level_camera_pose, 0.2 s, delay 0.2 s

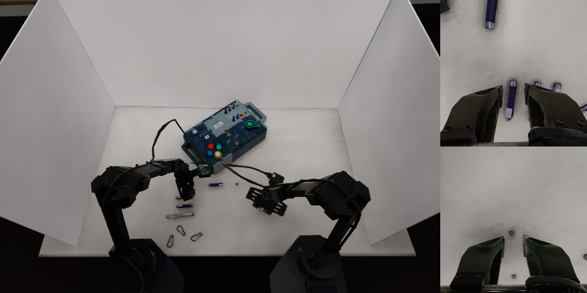R 142 1048 340, -11 99 5, -87 -13 47, 22. L -143 1037 403, 15 98 -11, 23 -14 -96, 28. Camera 1078, -2 86 51, 100 2 0
R535762335489599505413487547022 L464759351515598489523486404028

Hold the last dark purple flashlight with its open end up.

R535762335489599506413487547022 L467758353513599489587484454028
